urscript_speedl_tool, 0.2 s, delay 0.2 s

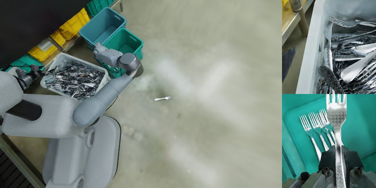R -290 1058 637, 0 90 43, 86 -22 46, 9. L -796 991 494, 24 60 76, 96 -1 -29, 101. Camera 1365, 0 97 25, 100 0 0

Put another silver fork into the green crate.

speedl(in_tool([-0.071, -0.030, 0.242, 0.30, -0.02, -0.45]), a=5) # right
rq_move(255) # right
speedl(in_tool([0.000, 0.000, 0.000, 0.00, 0.00, 0.00]), a=5) # left
rq_move(0) # left
